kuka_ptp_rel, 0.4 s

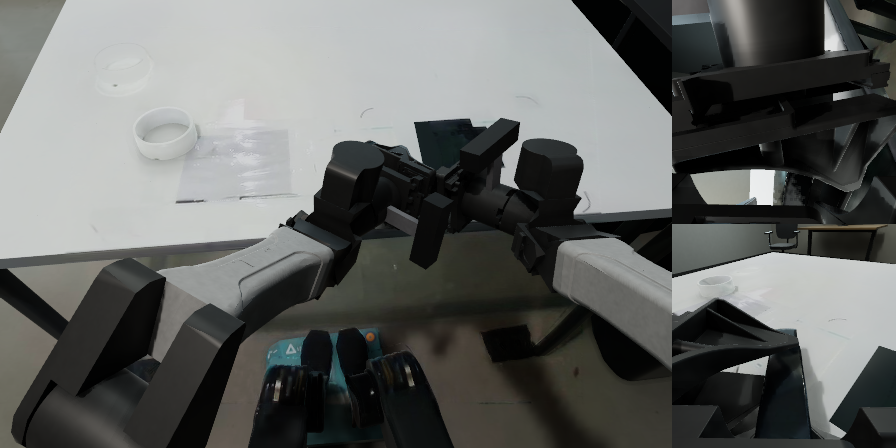R joints 13 122 87 12 -37 -12, 538 -25 11, 57 76 -31, 79 -61 -4, 34. L joints -22 119 79 24 15 84, 568 19 52, 76 -59 -26, -32 1 -95, 50. Camera 100 67 521, 59 5 -80, 13 -99 3

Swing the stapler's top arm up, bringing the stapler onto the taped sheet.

R: PTP_REL {A1 1.14, A2 0.03, A3 -0.36, A4 0.02, A5 0.45, A6 -0.19}
R: GRIP(0.0)
L: GRIP(50.5)
